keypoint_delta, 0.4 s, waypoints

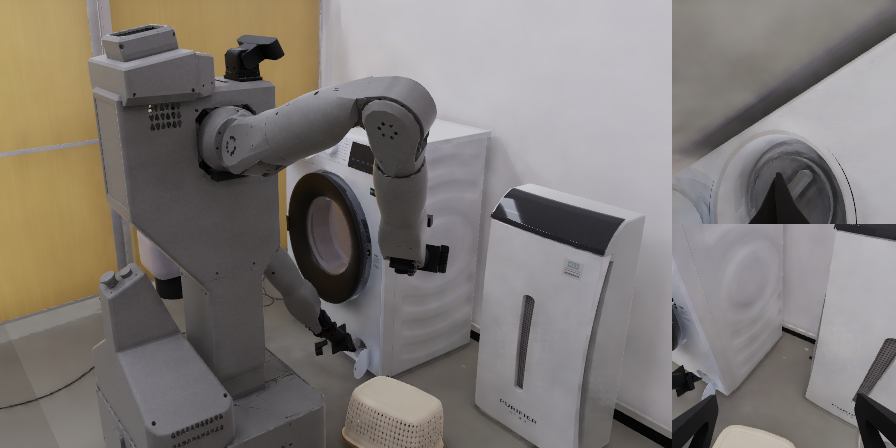R 234 630 1486, 38 35 86, 91 0 -41, 85. L 61 1209 1981, 58 74 34, -8 -37 93, 0. Camera 1294, 0 34 94, 100 0 0

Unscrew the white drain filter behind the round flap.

R500500500496500502504500498 L519496482509500489502503490
